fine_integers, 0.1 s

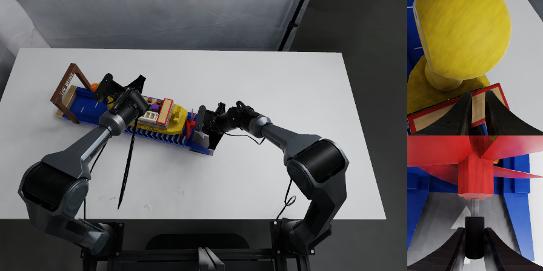R 351 -34 47, 22 38 -90, 96 -24 14, 16. L 422 235 149, 55 34 -76, 78 -54 32, 12. Camera -6 2 851, 38 -2 -92, -1 -100 2
35071,-3382,4706,-22692,-18300,-6341,1614,42152,23538,14882,-25280,-14920,-10776,1186

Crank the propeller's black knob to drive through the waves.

34815,-3168,4601,-22699,-18182,-6205,0,42464,25310,14912,-25340,-14896,-10647,1217
